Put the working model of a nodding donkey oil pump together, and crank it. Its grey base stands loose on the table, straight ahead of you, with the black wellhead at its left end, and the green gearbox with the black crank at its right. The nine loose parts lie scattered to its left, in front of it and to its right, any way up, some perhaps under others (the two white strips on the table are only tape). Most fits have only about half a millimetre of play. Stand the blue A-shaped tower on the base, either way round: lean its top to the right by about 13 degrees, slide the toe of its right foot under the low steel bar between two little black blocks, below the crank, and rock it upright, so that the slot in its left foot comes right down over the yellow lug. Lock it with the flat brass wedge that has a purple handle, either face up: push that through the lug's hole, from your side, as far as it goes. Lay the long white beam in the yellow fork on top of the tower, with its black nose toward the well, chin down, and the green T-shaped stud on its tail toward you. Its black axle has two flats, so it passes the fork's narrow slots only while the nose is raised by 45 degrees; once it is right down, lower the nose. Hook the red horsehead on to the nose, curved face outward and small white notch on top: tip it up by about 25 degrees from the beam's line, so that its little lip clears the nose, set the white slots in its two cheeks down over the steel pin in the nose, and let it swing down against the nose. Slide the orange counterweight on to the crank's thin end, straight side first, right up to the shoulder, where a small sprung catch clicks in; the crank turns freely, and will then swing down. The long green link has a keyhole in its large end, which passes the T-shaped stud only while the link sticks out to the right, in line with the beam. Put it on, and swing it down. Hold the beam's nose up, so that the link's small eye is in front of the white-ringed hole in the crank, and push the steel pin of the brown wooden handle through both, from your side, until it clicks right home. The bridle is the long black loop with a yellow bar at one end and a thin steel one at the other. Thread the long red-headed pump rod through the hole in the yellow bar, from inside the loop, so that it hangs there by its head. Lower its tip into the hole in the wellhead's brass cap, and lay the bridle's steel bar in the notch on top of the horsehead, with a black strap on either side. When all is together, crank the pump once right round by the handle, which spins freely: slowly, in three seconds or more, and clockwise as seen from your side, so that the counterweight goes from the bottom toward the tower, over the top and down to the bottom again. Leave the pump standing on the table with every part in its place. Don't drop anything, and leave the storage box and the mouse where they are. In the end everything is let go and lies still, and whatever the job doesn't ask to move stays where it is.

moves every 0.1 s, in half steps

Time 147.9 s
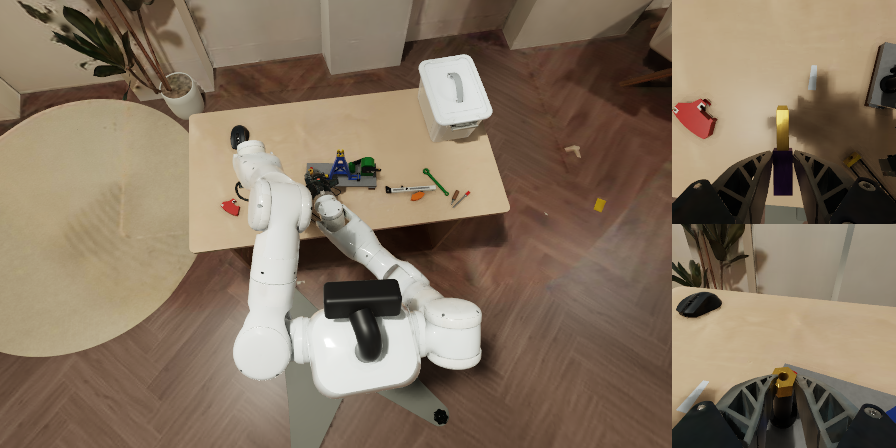C571 R478802408468540586593499535020e552764296 L443786380496599514598501521015e474671319

R499502476
R499502476500494502490
R501502478500494502490
R501502478
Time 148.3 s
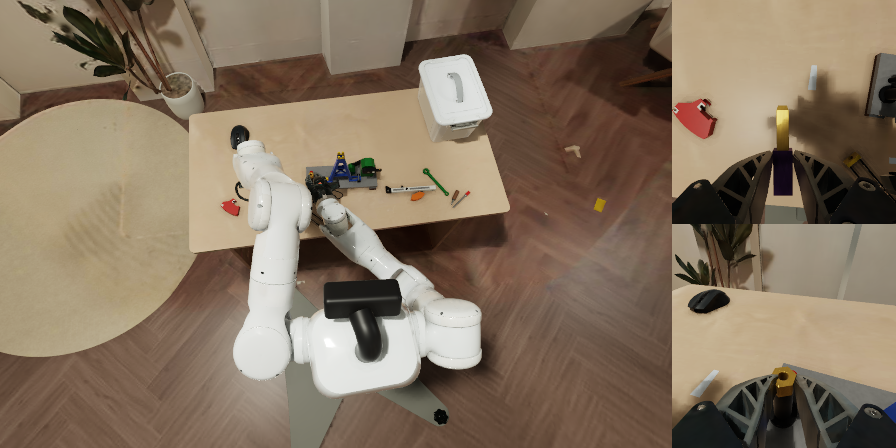C571 R478802405465540585592500538020e555766294 L443786380496599514598501521015e474671319

R501502478500496500490
R501502478500494500490
R501502480500494500490
R501502480
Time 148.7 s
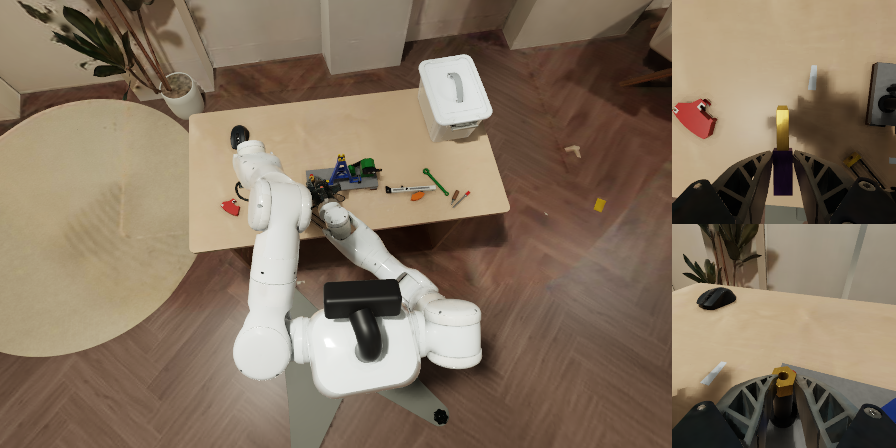C571 R479802401462540583591500541020e558767291 L443786380496599514598501521015e474671319

R501502484498496500490
R501502484
R501502484500496500490
R501502484
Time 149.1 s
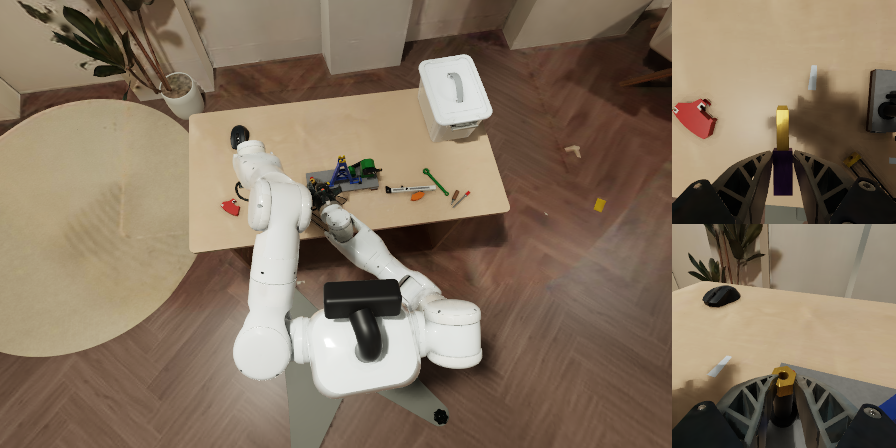C571 R479802398461540583590500543020e561768290 L443786380496599514598501521015e474671319

R498502490
R498502494
R498502496
R498502496
R498502496
R498502496
R498502496
R498502496
R498502496500498500516
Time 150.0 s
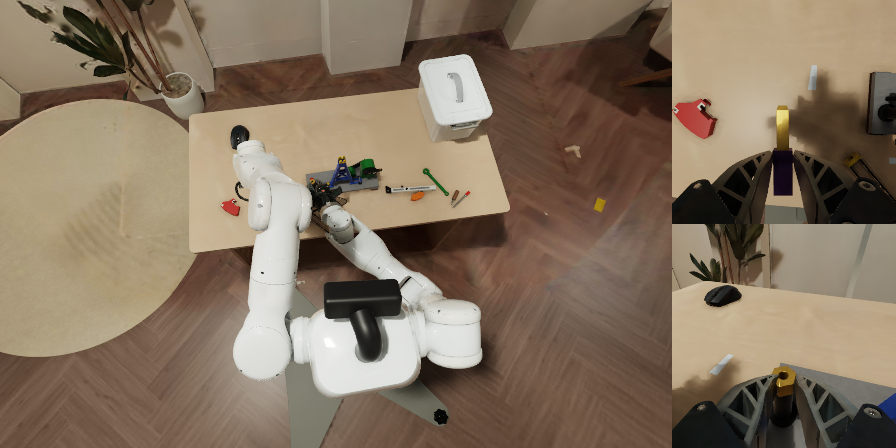C571 R479802398460540582590500544021e561768289 L443786380496599514598501521015e474671319

R498502496498498500516
R498502498498500500513
hold
hold
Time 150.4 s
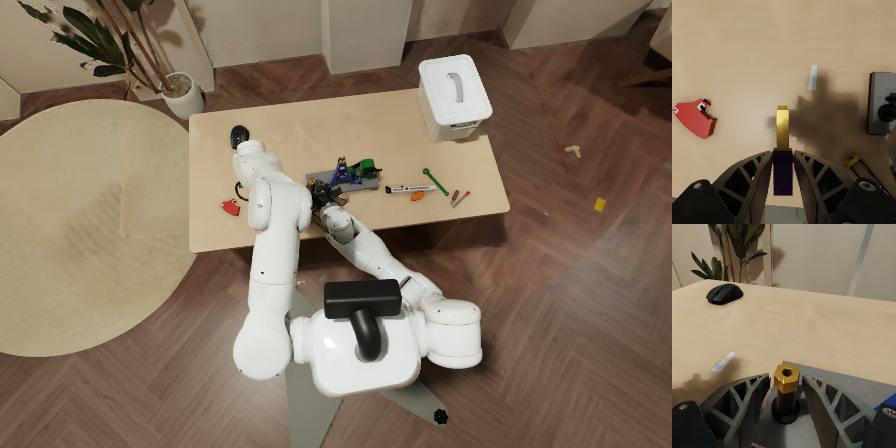C571 R479802397460541582590500544034e561768289 L443786380496599514598501521015e474671319

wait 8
R513488475
R526476451
R522482457
R535484472504500498500
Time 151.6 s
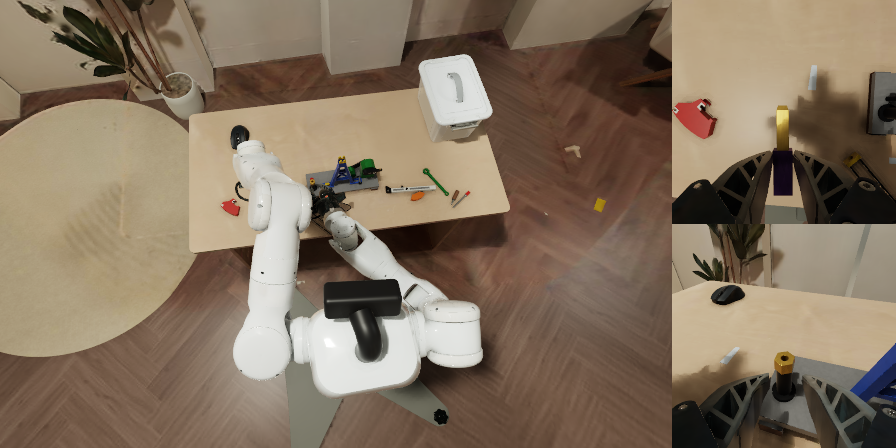C571 R483798391460541582590500544034e567770284 L443786381496599514598501521015e474671319

R557484475508500494500
R567488475508500494500
R565490481508502494500 L524508493502498508490
R569492489508502494500 L551516484505500516490e565498485
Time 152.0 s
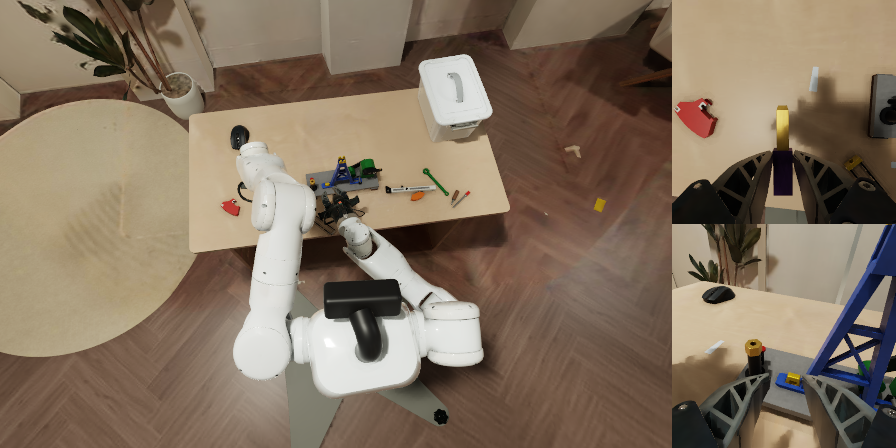C571 R496796387462537585590494543034e578771279 L445786380492599515597504522015e477671318

R574496491506502494500 L571520477505504518490
R548498494 L545512482501502512490
R546500496 L543512482501502512490e517488489
R560500495502502500500 L551514482505500516490e517486485
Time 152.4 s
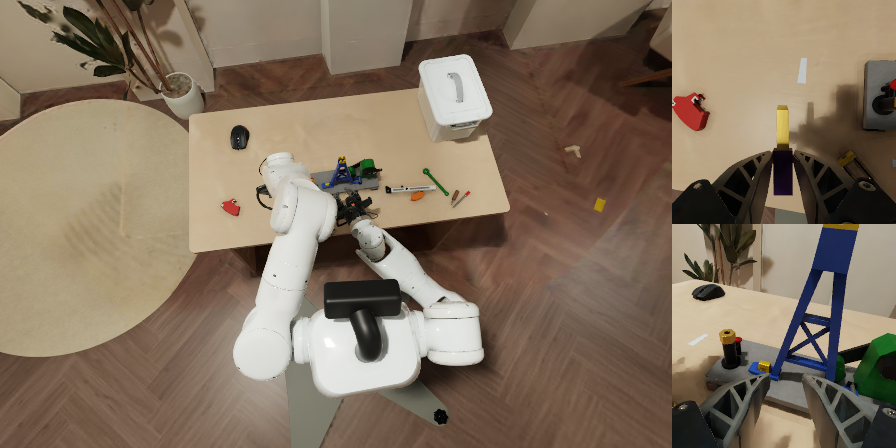C571 R505795386463536586590491542034e585769276 L453789377482597518597514522015e486670315

R580502498e544490466 L577520476505502514490
R546502496 L551514482502504510490
R550502498500502502500 L545512482502502510490e506494494
R560502499 L551512480505500512490e502494496
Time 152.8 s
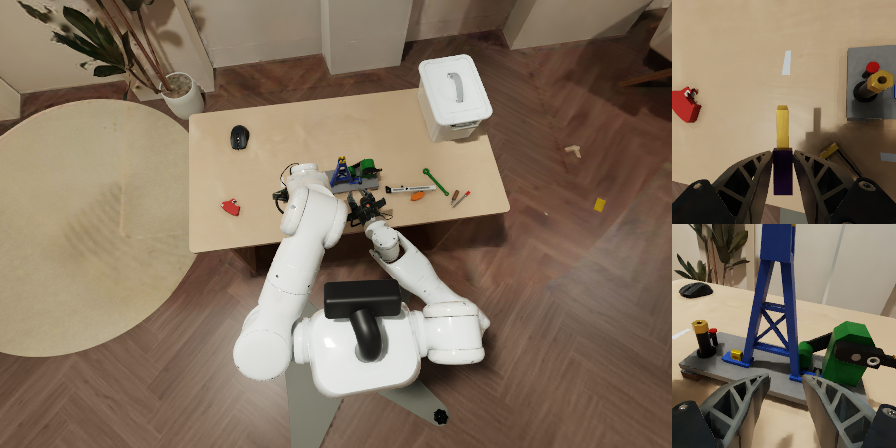C571 R519796386465536586591491541034e593767270 L465792374472593522595523522015e491669313

R578506502498502502500 L577520474504500510490
R548502500 L549512482502502508490
R548500500498502502500 L549512488502502502490e490500506
R558498499496500504500 L555512487502498498490e475498511
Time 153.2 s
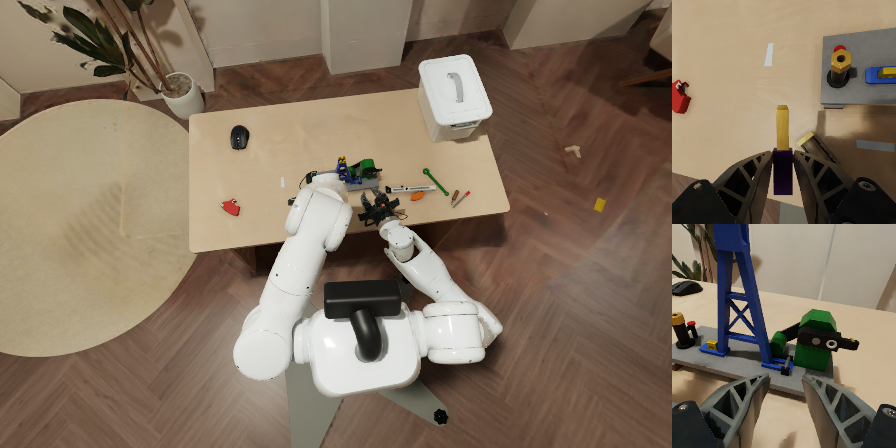C571 R530797386465537586591494540034e600764268 L475794371467591524593527523015e493670312

R578498502496500502500 L577520482500500494490
R550498500 L551514488
R550496500498498502500 L538516506496502490490e463510522
R558494497496496504500 L535520520493502482490e434516535
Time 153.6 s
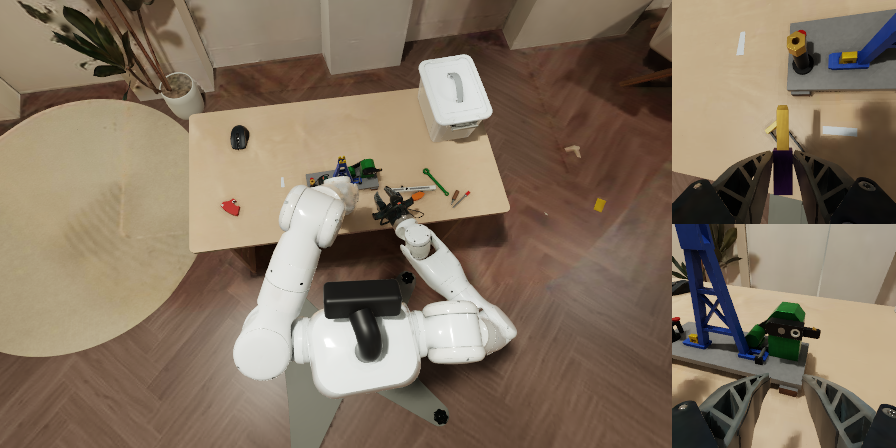C571 R540796386463538585591497541034e606760266 L484797369471593523594524522015e490671314

R578492502496498500500 L543524524493500474490
R548496500 L531518511495500484490
R548492500498498500500 L525520519495502486490
R554494497 L531524525493504484490e455538528
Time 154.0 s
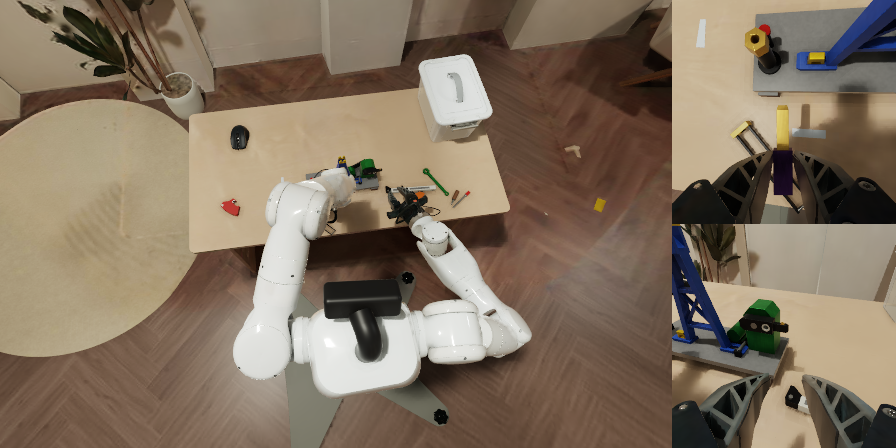C571 R553794387461540583590499543034e613754264 L491802374485597519597511520015e482675319

R564490501498498500500 L527524529493504484490e453540528
R550496498 L529522521495502484490
R532498500e508490492 L519514513498502490490
R512502499 L507512514
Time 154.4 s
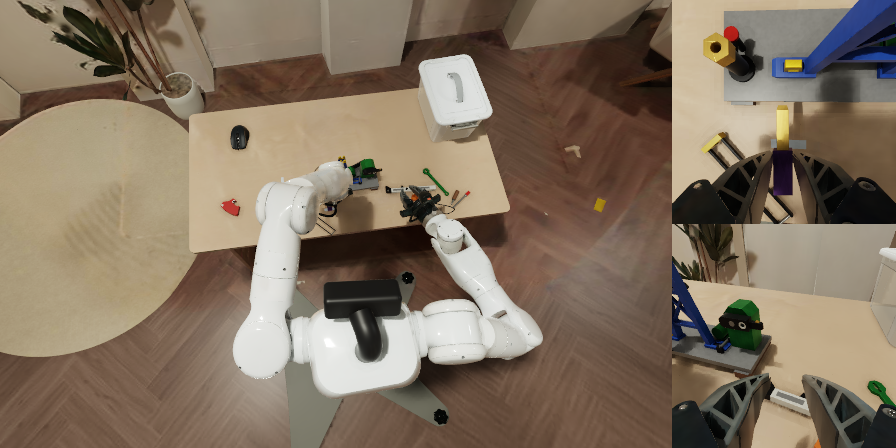C571 R561793387460540583590500543034e617750262 L495805378494599516598503518015e477681323

L505512520498500498490
L501514520
L501512516498500498490
L499510512
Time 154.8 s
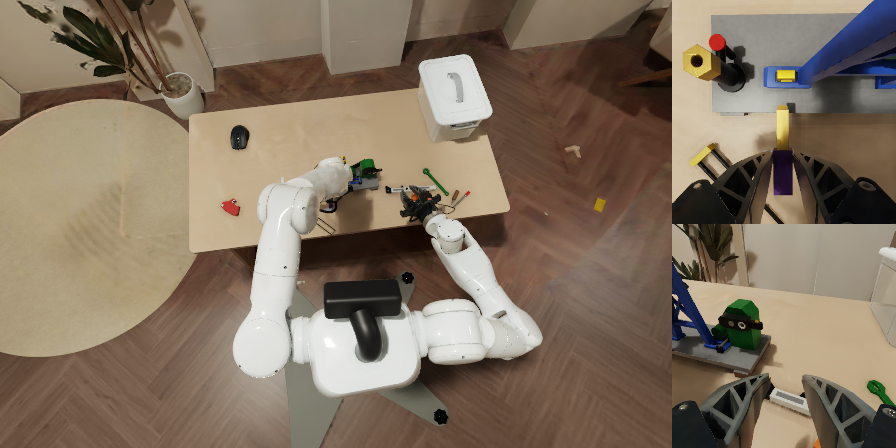C571 R562793387460540582590500543034e617751262 L496807381496599515598502518015e476686324

L499508514
L499510514500502498490
L499510512
L498506508
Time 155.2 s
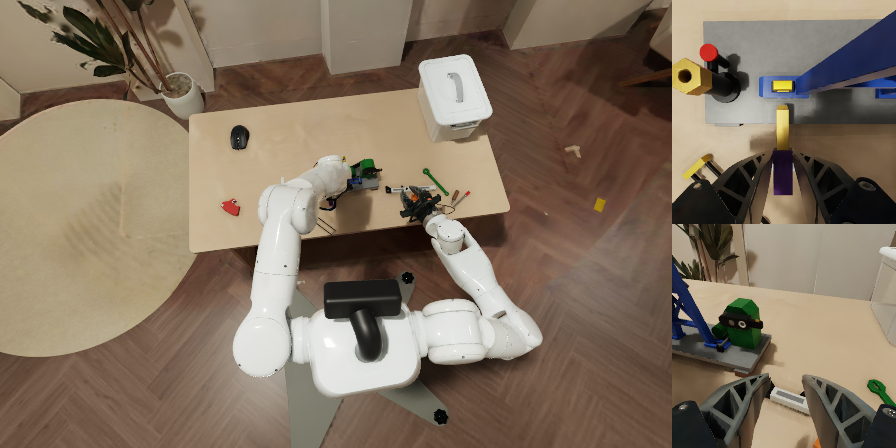C571 R562793387460540582590500544034e617751262 L496809384497599515598501518015e476688325

L500502504
hold
hold
hold
R472512495502488502500
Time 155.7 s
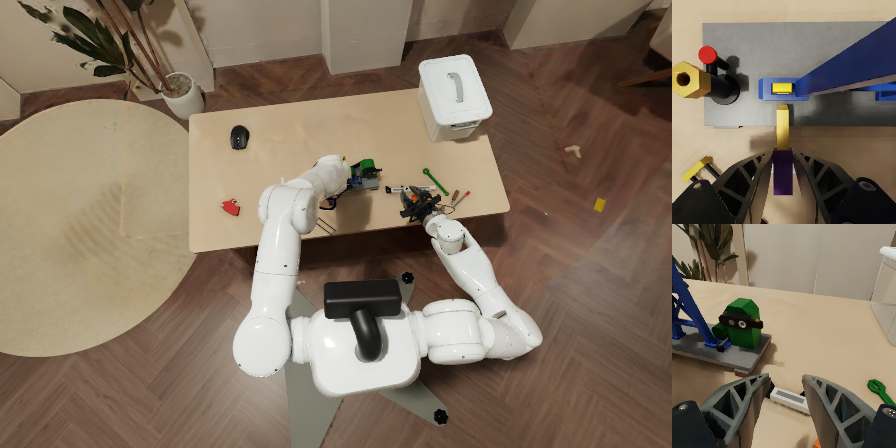C571 R561794387459540582589500545034e617751262 L496809384497599515598500518015e476689325

R442522491504476504500
R446522493502480502500
R448522494502480502500
R436524493504476504500
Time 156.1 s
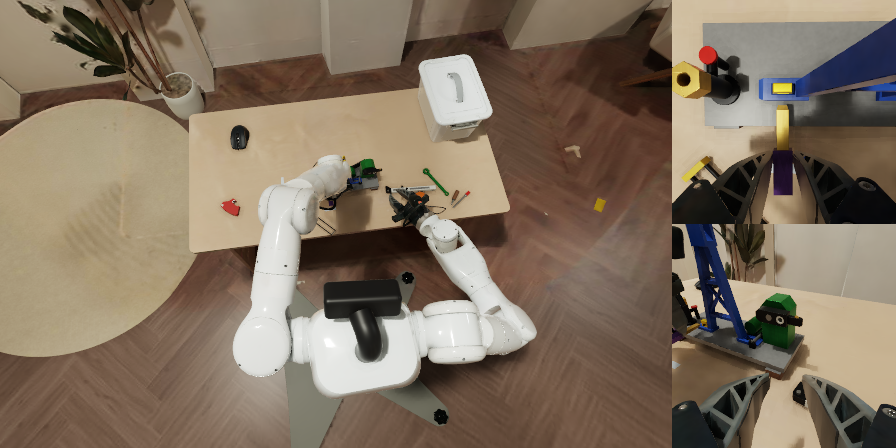C571 R549798385445537575581501559034e614753266 L496809384497599515598501518015e476689325

R446522493504482504500
R446520493504480504500
R438524493504476504500
R448522496504480504500
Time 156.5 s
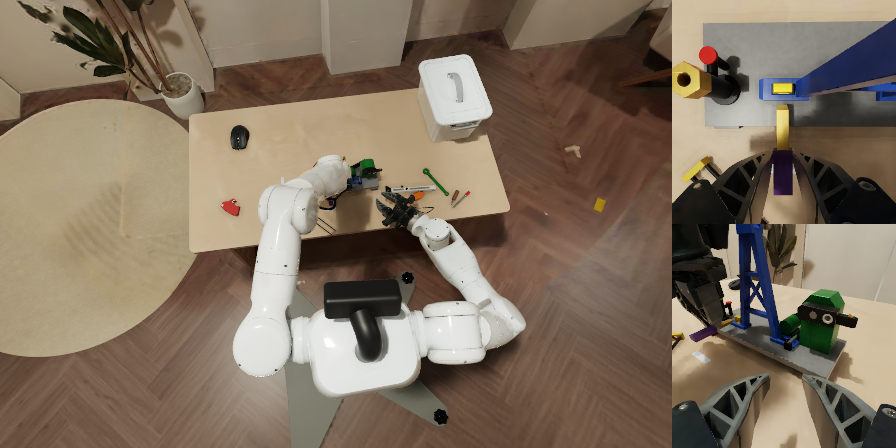C571 R538803383433533566571501571034e610756271 L496809384497599515598501518015e476689325

R448522494504480504500
R446522493504480502500
R448520494502482502500
R470510499502490502500
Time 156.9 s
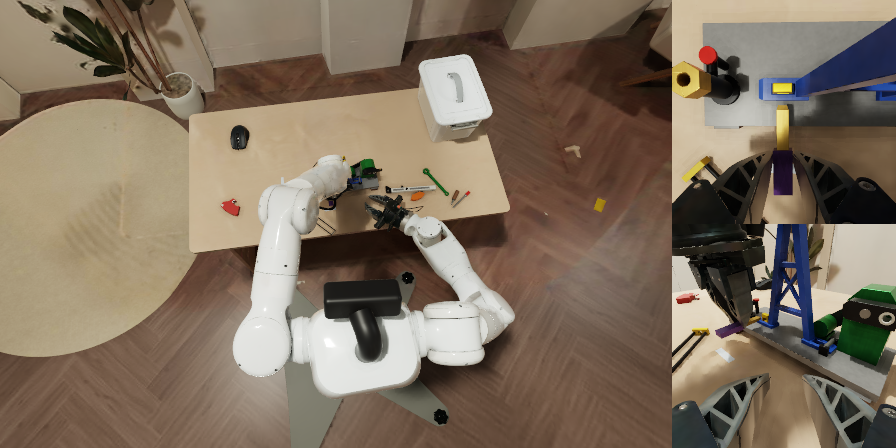C571 R528807381424531558561501579034e605759276 L496809384497599515598501518015e476689325

R476508501502492502500
R474510497502490502500
R472508497502490502500
R480508499502492500500
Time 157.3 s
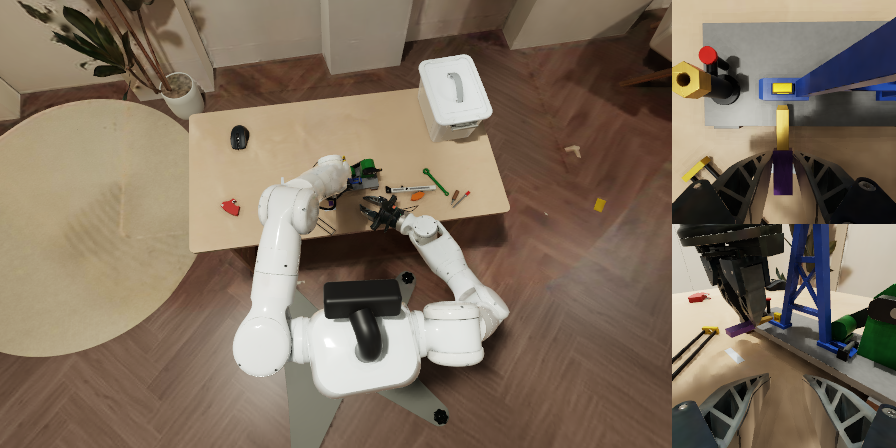C571 R523809381421529553556501583034e602760279 L496809384497599515598501518015e476689325

R482504499502492500500
R484504499502494500500
R484504499502494502500
R484504499
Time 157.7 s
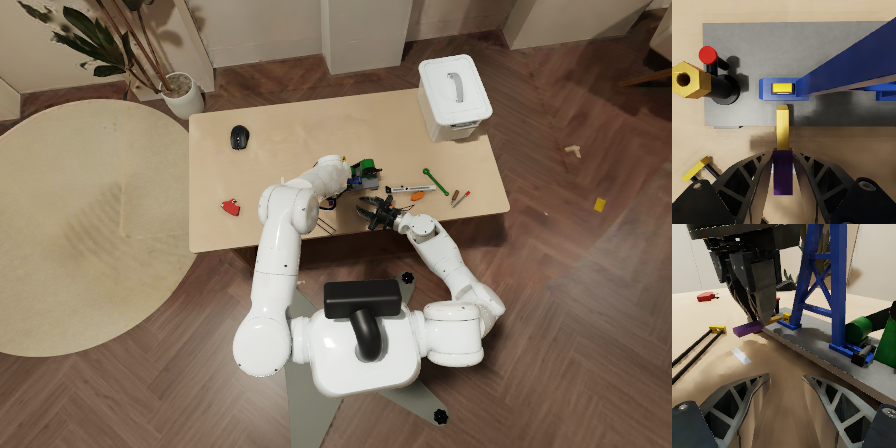C571 R520810380418528550552501585034e600761281 L496809384497599515598501518015e476689325

R486504499502496500500
R490500500
R496500500
hold
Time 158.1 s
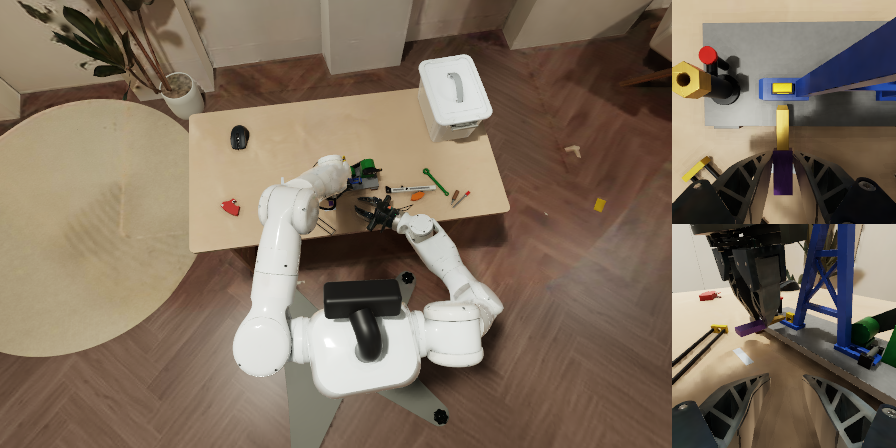C571 R519811380417528549551500586034e600761281 L496809384497599515598501518015e476689325

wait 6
L498502506496500500490
L496504510494500500490
L497504516
L497504516498498500490
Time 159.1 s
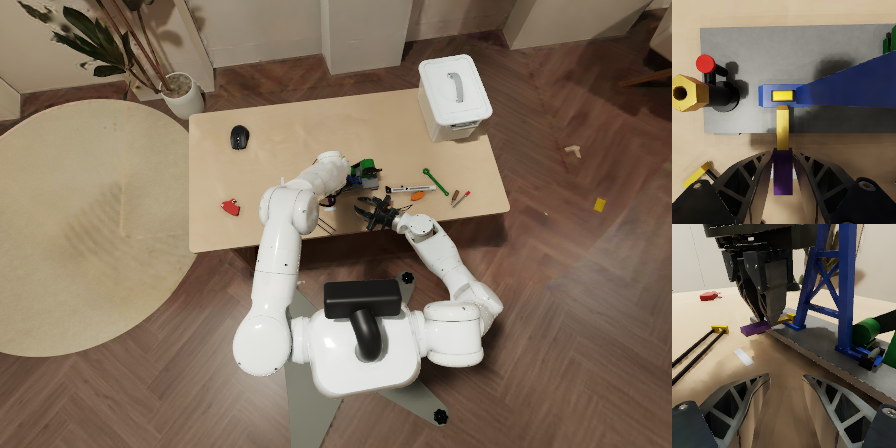C571 R519811380417528549551500586034e600761281 L496810386496599512599501517015e476692325

L498502510
hold
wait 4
L500500500
L500500498498502500490
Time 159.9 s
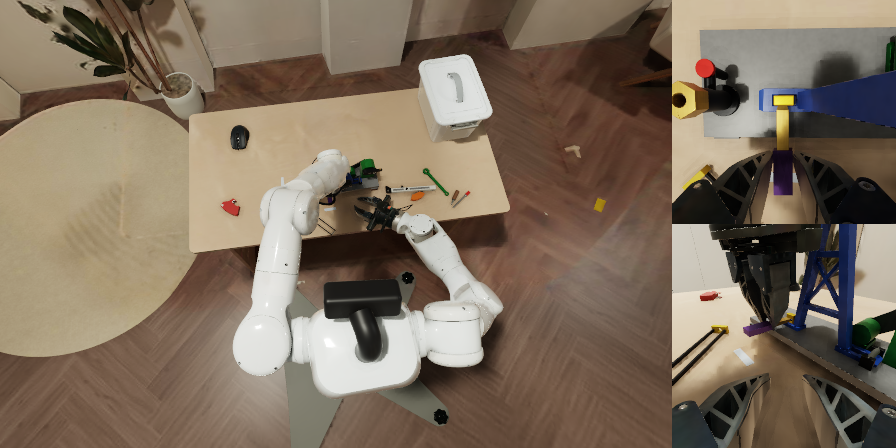C571 R519811380417528549551500586034e600761281 L496810387497599511598502518015e476693326

L502502496
L502504496
L502504496
L502504496
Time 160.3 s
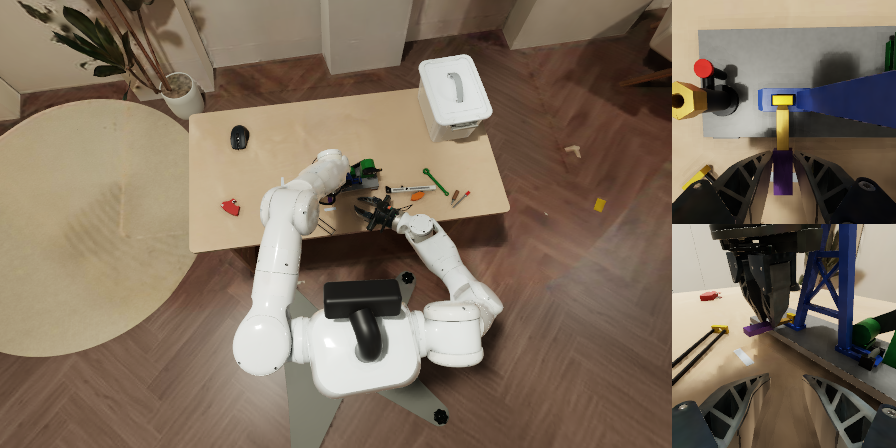C571 R519811380417528549551500586034e600761281 L496810387497599511599502517015e476694326

L502502496
L500502496
L500502496
L500502496
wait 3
L500500506
L499500512
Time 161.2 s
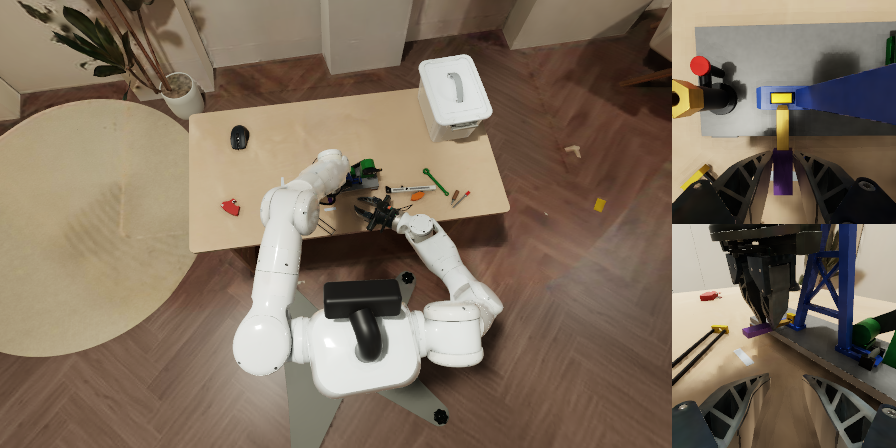C571 R519811380417528549551500586034e600761281 L496810387497599510599502517015e476694326

L497500514
L497500514
L497500516500500500490
L497498514
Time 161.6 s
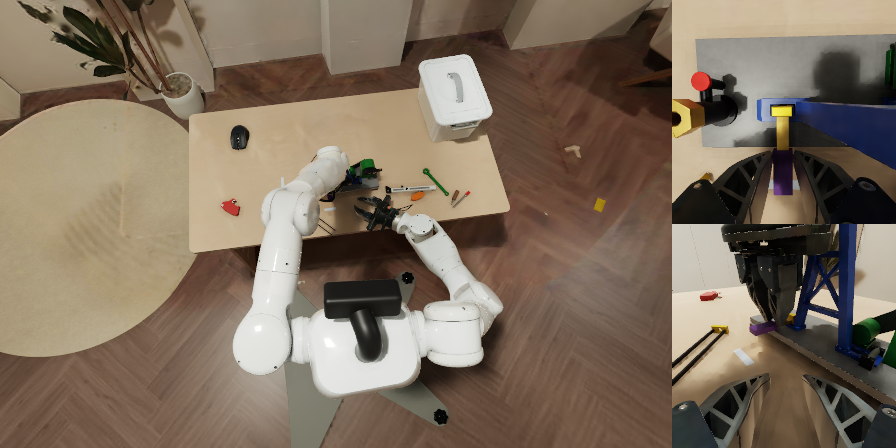C571 R519811380417528549551500586034e600761281 L495810389497599510599502516015e476697326

L497500514
L497500516498500500490
L499500514
L499500514
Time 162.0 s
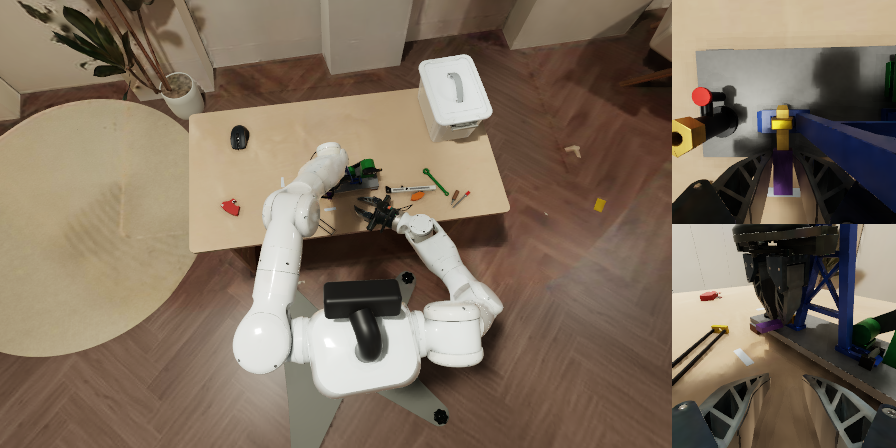C571 R519811380417528549551500586034e600761281 L495810391497600509599502516015e476700326

L497500514
L499500512
L497500516
L500500500
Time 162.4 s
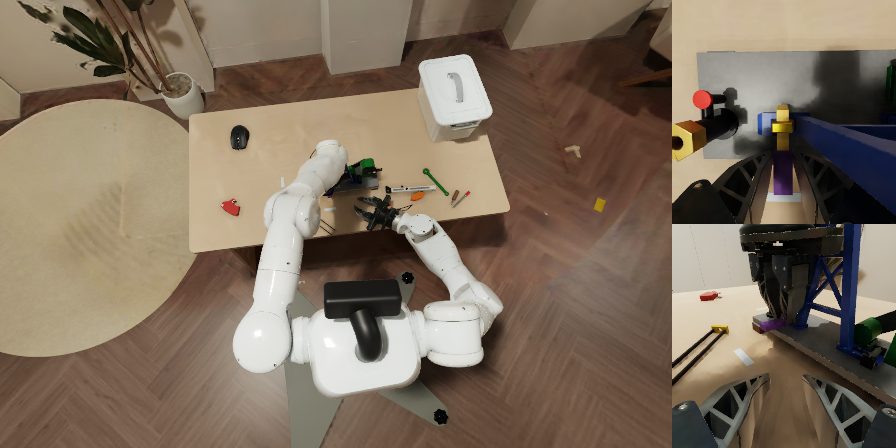C571 R519811380417528549551500586034e600761281 L495810393497600508599502516015e476702326

L500500500500500500490
hold
hold
hold
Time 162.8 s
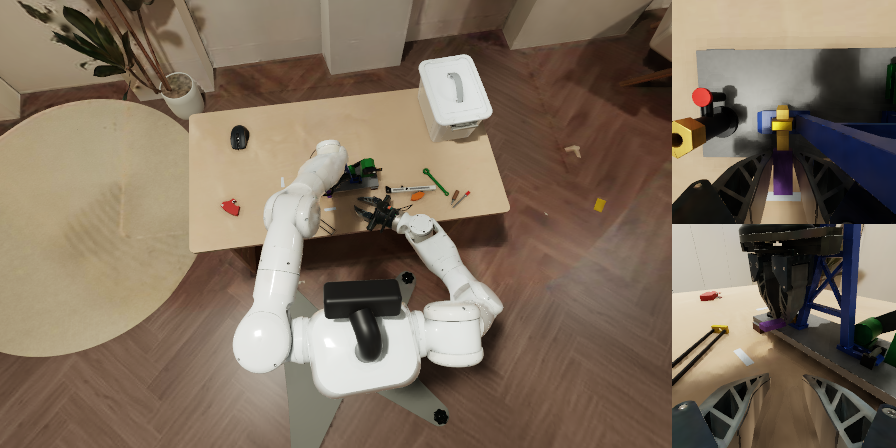C571 R519811380417528549551500586034e600761281 L495810393497600508599502516015e476702326

hold
L500500502500500500514
L500500502500500500507
L500500502500500500505
hold
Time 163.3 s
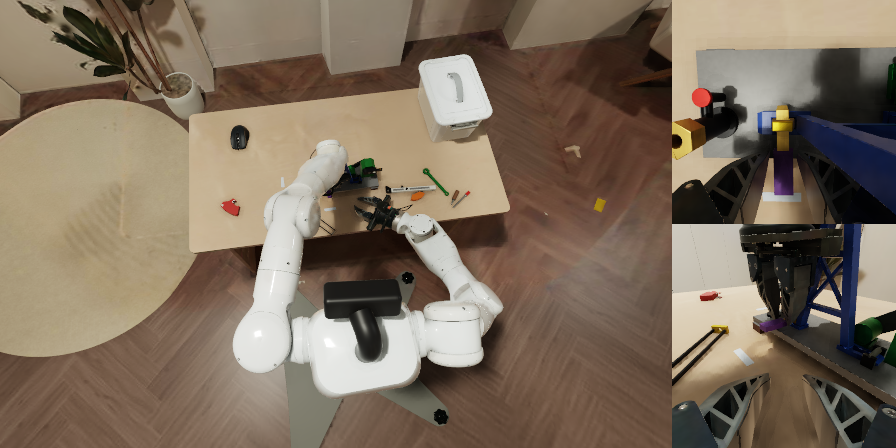C571 R519811380417528549551500586034e600761281 L495811393497600508599502515022e477702326

hold
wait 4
L500500494512500501500
L502502490522500501500
L499500478520502503500
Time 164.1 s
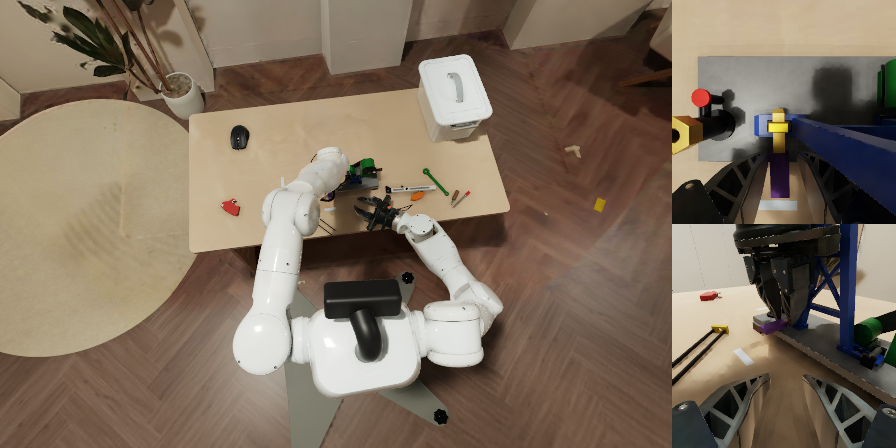C571 R519811380417528549551500586034e600761281 L495810393497598519599500516022e477696326

L497504476518502505500
L499504476518502503500
L501506476518502503500
L499504482510502502500e518480493
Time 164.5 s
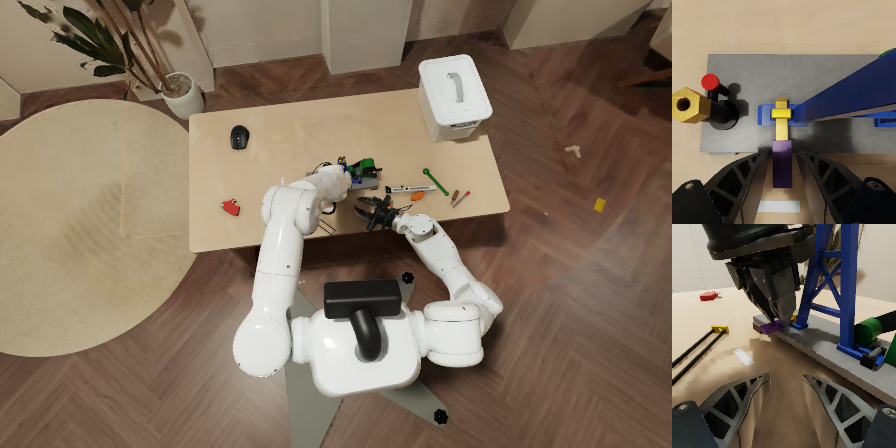C571 R519811380417528549551500586034e600761281 L496811390495595532599499516022e478689325

L499504486e514490495
L494500496
L498502496
L500502494
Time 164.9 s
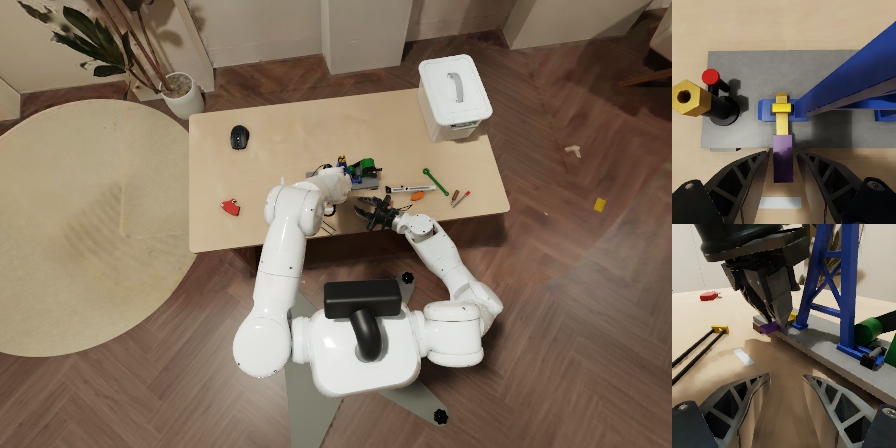C571 R519811380417528549551500586034e600761281 L495811390495594533599500515022e480688324

L500502494
L500502496
hold
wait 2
L500504498
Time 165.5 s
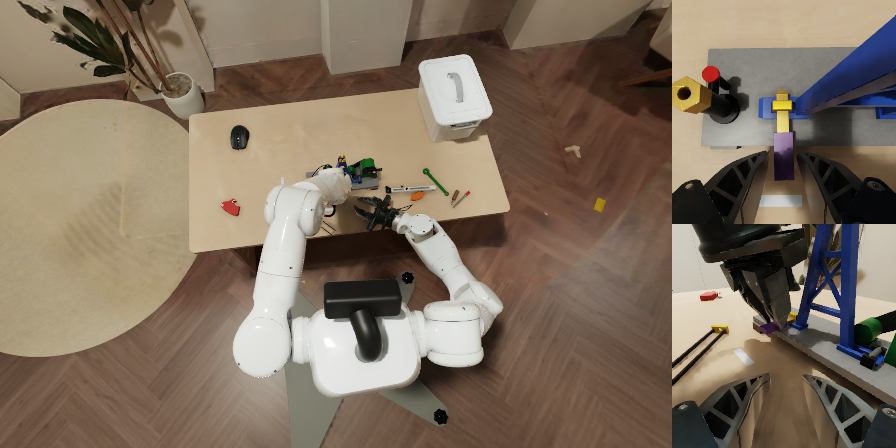C571 R519811380417528549551500586034e600761281 L495811389495594533599500515022e480688324

L500504498500500500477
L500502498500500500477
L500502500500500500485
L498502500500500500485
L498502500500500500485
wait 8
L498498504496502500490
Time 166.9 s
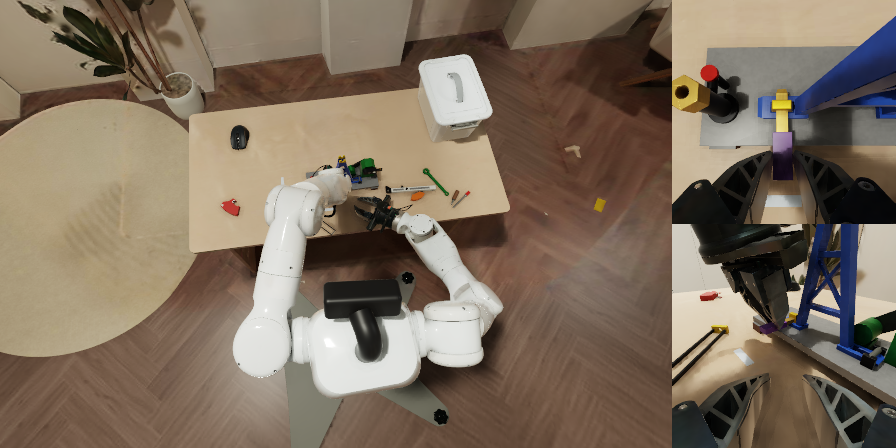C571 R519811380417528549551500586034e600761281 L495811389495595532599500515015e480688324

L498496508490502500490
L497494512492500500490
L497496516
L497496518
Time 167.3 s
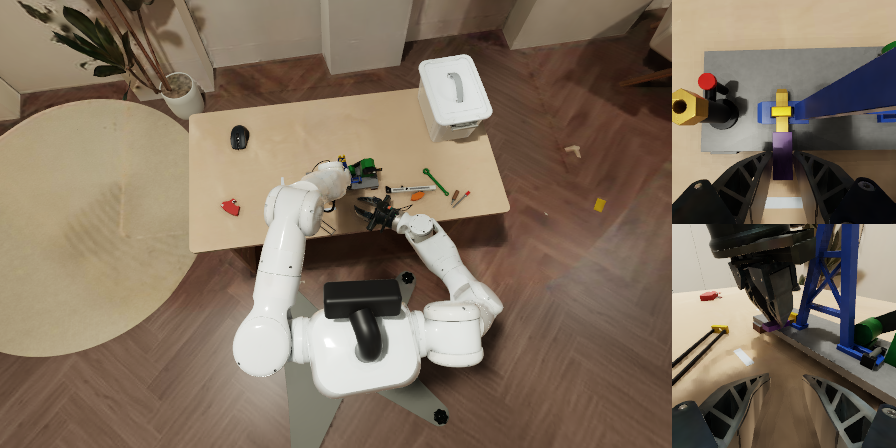C571 R519811380417528549551500586034e600761281 L495811390495596528599501514015e479690324

L497496518498500500490
L497496514
L497496512
L498496510
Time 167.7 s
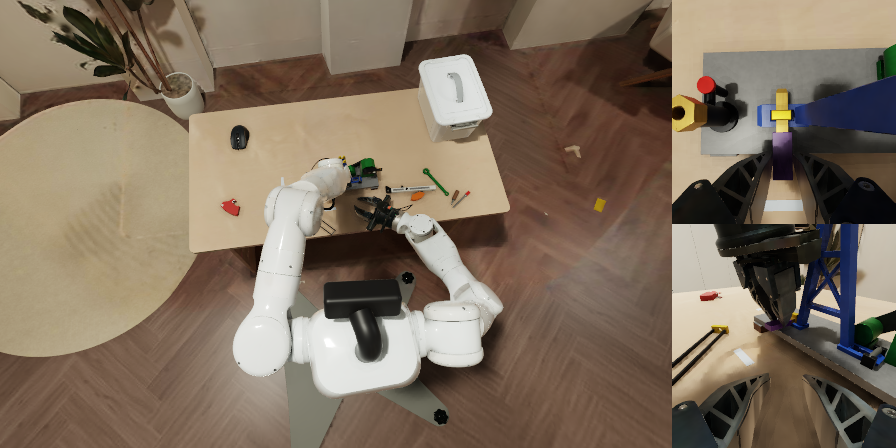C571 R519811380417528549551500586034e600761281 L495811391495596526599501514015e479691325

L498496510
L498496510
L498496508
L498496508
L500496508
L498494510
L498492510500500500490
L497492512
L497492514
L497492514
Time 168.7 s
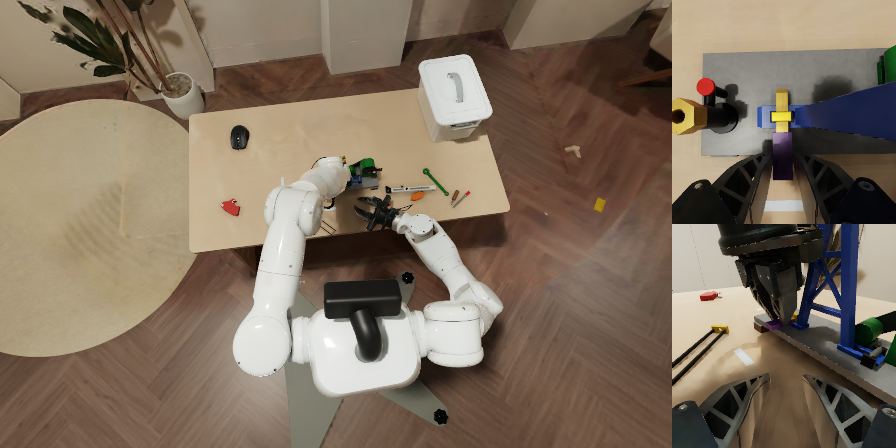C571 R519811380417528549551500586034e600761281 L495811392495597525599501513015e479692325

L497492516
L497492514
L497492514
L497494512
L497494512
L497492512
L497492512
L497494512
L497494512
L497492512
L498492510
L498494510
L497492512
L497492512
L495492514
